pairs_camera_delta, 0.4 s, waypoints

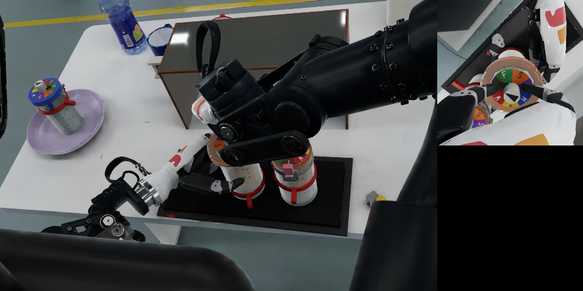R 14 -4 716, 24 58 78, -53 -59 61, 28, tips -9 107 204, -9 159 208, -16 119 145, -37 124 145, -55 128 144. L 32 34 779, 98 15 -12, 20 -81 55, 65, tips -17 102 185, -14 193 188, 1 134 131, 21 141 129, 39 150 128. Camera 715, -25 -58 -77

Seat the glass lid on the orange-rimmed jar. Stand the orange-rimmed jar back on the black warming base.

R: position x=+4 y=-1 z=-1 rotation rx=-6.5 ry=-15.4 rz=-21.0 grip=+7 thumb thumb_x=+0 thumb_y=+0 thumb_z=+0 index index_x=+0 index_y=+0 index_z=+0 middle middle_x=+0 middle_y=+0 middle_z=+0 | L: position x=+0 y=+0 z=+0 grip=-46 thumb thumb_x=+0 thumb_y=+0 thumb_z=+0 index index_x=+0 index_y=+0 index_z=+0 little little_x=+0 little_y=+0 little_z=+0
